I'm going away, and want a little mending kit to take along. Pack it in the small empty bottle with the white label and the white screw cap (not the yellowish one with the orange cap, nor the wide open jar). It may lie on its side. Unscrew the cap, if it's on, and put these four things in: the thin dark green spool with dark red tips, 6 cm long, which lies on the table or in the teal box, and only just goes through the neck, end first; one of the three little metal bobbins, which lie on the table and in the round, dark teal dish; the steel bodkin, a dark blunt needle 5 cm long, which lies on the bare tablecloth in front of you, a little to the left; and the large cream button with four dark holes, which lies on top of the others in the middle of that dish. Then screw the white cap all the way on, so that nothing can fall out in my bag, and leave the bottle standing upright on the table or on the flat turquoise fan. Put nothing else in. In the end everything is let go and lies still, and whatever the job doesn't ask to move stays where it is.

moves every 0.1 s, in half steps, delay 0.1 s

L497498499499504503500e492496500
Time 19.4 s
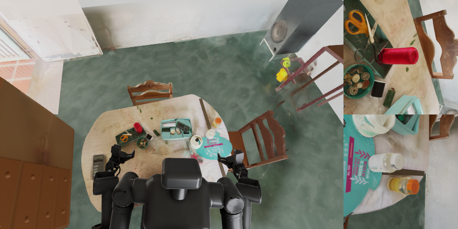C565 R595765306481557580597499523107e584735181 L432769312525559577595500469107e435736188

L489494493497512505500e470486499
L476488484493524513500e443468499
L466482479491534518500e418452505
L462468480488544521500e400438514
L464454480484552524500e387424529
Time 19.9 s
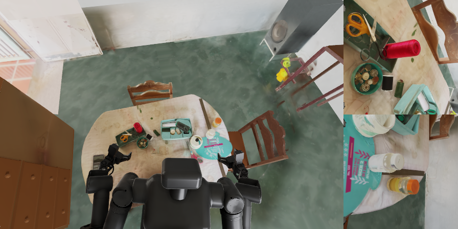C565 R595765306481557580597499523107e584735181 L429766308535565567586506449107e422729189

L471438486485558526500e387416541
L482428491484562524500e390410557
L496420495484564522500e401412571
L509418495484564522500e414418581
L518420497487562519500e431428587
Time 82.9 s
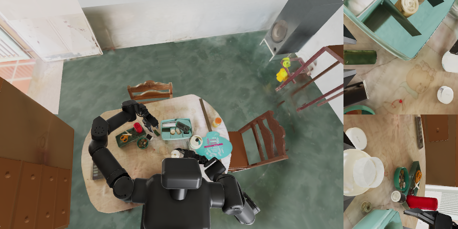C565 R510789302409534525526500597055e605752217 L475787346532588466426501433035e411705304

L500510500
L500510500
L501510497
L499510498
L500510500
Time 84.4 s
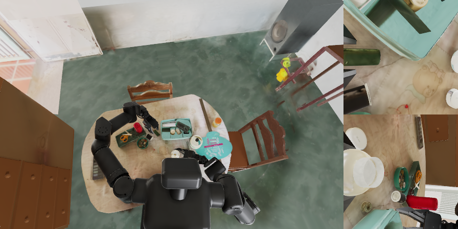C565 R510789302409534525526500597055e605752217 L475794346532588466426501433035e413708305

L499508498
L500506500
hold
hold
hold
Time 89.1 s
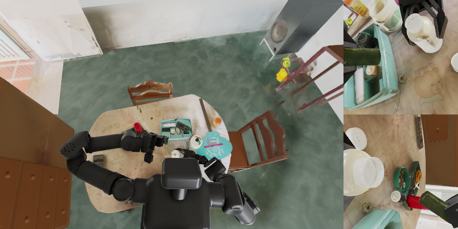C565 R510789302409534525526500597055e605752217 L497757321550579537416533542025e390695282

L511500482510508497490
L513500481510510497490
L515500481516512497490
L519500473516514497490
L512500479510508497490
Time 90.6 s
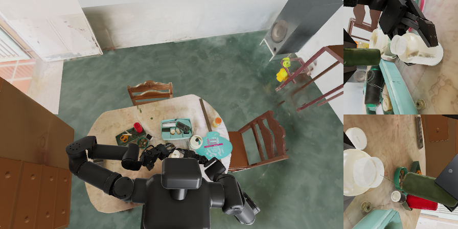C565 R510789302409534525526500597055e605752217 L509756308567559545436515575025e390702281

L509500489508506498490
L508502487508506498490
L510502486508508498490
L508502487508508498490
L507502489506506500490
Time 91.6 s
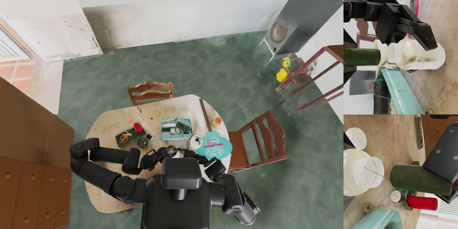C565 R510789302409534525526500597055e605752217 L512758303573552545444506583025e390705281

L505506494506506498490
L503508495504504499490
L505504494506504498490
L505506494506504498490
L505506494506504498490
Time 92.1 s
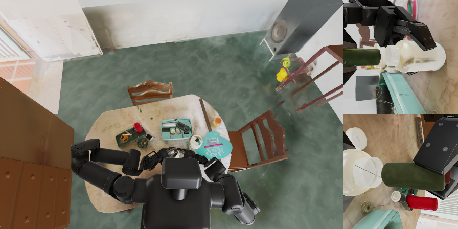C565 R510789302409534525526500597055e605752217 L513759302575548545448501586025e390706280

L503504495
hold
hold
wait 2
L500502500
L500506500
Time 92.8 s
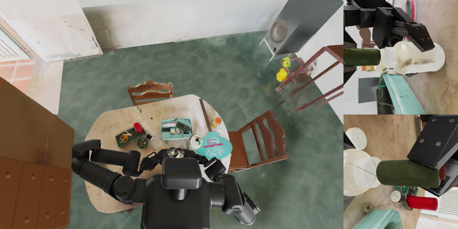C565 R510789302409534525526500597055e605752217 L514760301576547545450500586025e391707280

L499508498
L499508498
L500508500
L500508500
L500510500
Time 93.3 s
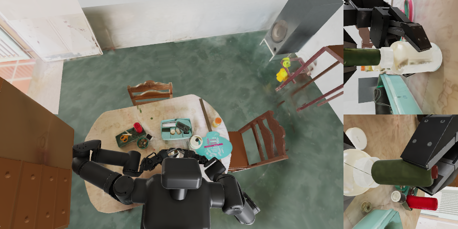C565 R510789302409534525526500597055e605752217 L514762301576547545449500586025e391708280

L500510500
L500510500
L500510500
L500510500
L499510498
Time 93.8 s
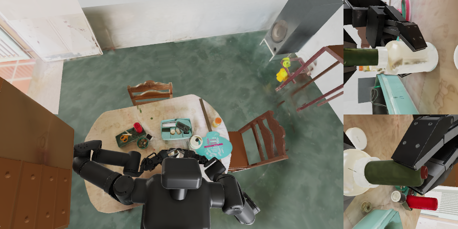C565 R510789302409534525526500597055e605752217 L514764301576547545450500586025e391709280

L499506498
L500508500
L500508500
L500510500
L500510500
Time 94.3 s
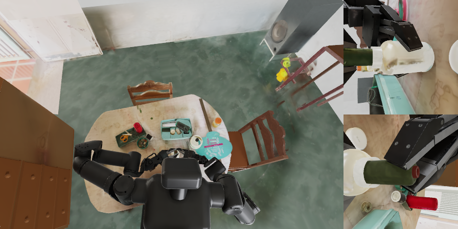C565 R510789302409534525526500597055e605752217 L514766301576547545450500586025e392710281

L500508500
L500508500
L500508500
L500510500
L499510498
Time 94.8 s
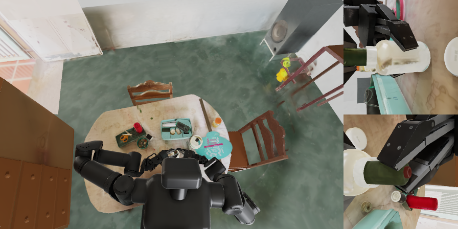C565 R510789302409534525526500597055e605752217 L514768301576547545450500586025e392711281

L499508498
L500504500e503494510
Le503494510
hold
hold
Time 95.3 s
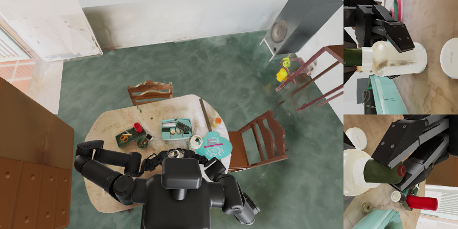C565 R510789302409534525526500597055e605752217 L514769301576547544450500586025e392711282

hold
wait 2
L500500500500500500532
L500500500500500500532
L500500500500500500527
L500500500500500500509
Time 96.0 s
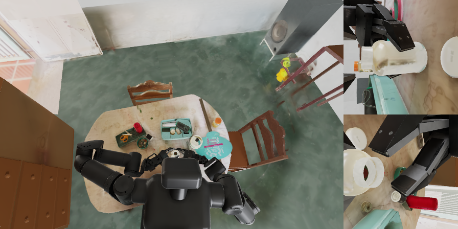C565 R510789302409534525526500597055e605752217 L514769301576547545450500586050e392710282

hold
hold
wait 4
L492492496490494509500
L485484492483490518500
L488486489483490520500
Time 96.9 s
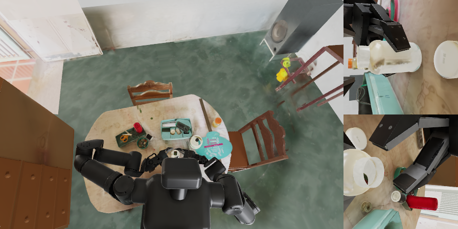C565 R510789302409534525526500597055e605752217 L512769300572554544446503584055e393709283

L485504492481488521500
L494504494489496512500
L492504496489494512500
L484516490481488519500
L492508496489494512500
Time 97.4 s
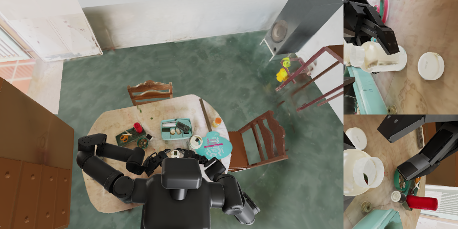C565 R510789302409534525526500597055e605752217 L508771298557571540437507578055e397707290

L491508497490494514500
L483516493481490521500
L492508496489494512500
L491508499489494512500
L484516490483490518500
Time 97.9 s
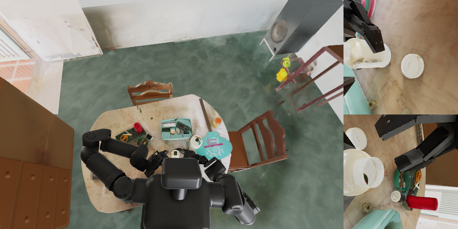C565 R510789302409534525526500597055e605752217 L504774296544583534431508572055e402705296

L493508498490492514500
L493508498489492512500
L488512495486490515500
L491510497488492514500
L492508496487494512500
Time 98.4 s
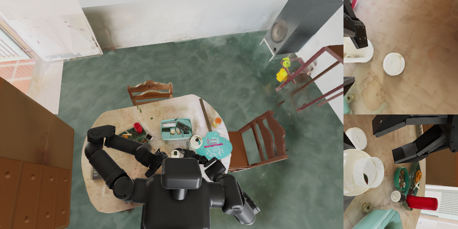C565 R510789302409534525526500597055e605752217 L501778293529593525424506565055e407705301

L491508497489492512500
L491510499491492511500
L492508496490494509500
L492508496490494509500
L495506497492496509500
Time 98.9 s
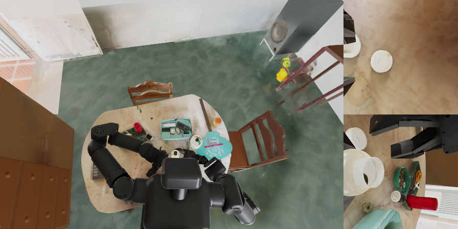C565 R510789302409534525526500597055e605752217 L498780292517597516419504559055e410704304

L496506499492496507500
L496506499494496506500
L495506497494496506500
L496504495492496507500
L495506497494496506500
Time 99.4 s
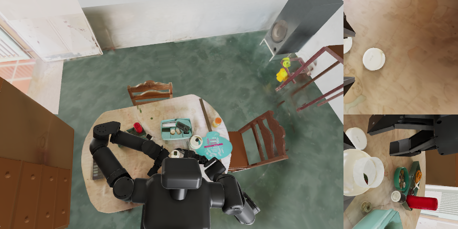C565 R510789302409534525526500597055e605752217 L496782291510599509417503555055e413704306

L496506499494496506500
L495506497492496507500
L495506497494496508500
L494506495494496508500
L494506494492496507500
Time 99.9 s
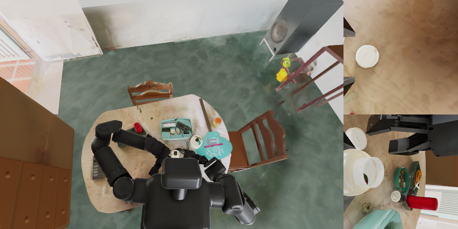C565 R510789302409534525526500597055e605752217 L495783290503600503414501552055e415704307

L494506495493496504500
L497504499
hold
hold
L501500496
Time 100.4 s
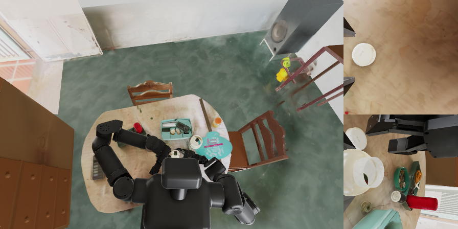C565 R510789302409534525526500597055e605752217 L494784290500600500413500550055e416705308

L501500496
hold
L501508497
L501514497
L500516500
L498514501
L498512501
L500512500
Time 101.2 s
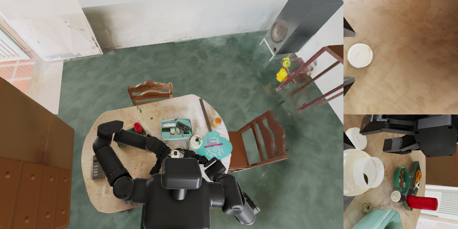C565 R510789302409534525526500597055e605752217 L494787290500600499413500550055e416706308

L501512502
L501510502
L500510500
L500510500
L500510500
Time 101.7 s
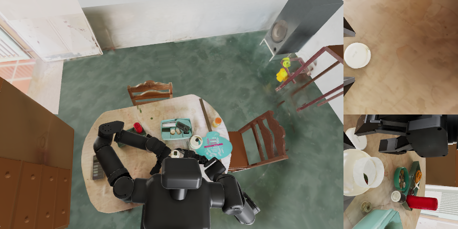C565 R510789302409534525526500597055e605752217 L494789289500600499413500550055e417707308

L501510502
L501510502
L499510503
L498510501
L500510500
